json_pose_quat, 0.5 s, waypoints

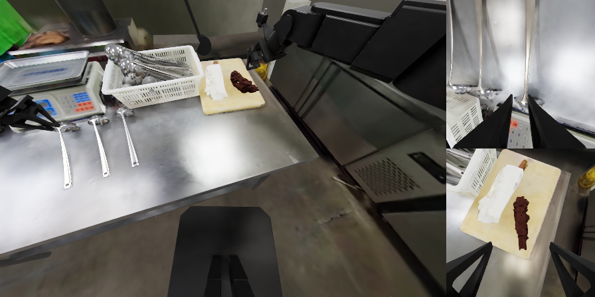R 766 -111 177, 47 32 -82, 58 -81 1, 99. L 500 638 86, 2 -30 -95, -39 88 -28, 25. Base. Camera 215 24 437, 50 0 -86, 1 -100 1
{"right": {"position": [0.766, -0.111, 0.177], "rotation": [0.084, -0.909, -0.294, -0.284], "gripper": 0.099}, "left": {"position": [0.500, 0.638, 0.086], "rotation": [0.021, 0.195, -0.969, 0.150], "gripper": 0.025}, "base": [0.000, 0.000, 0.000]}

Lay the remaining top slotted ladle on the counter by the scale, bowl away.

{"right": {"rotation": [0.084, -0.909, -0.294, -0.283], "gripper": 0.100}, "left": {"position": [0.530, 0.563, 0.126], "rotation": [-0.223, 0.332, -0.902, 0.162], "gripper": 0.026}, "base": [0.000, 0.000, 0.001]}
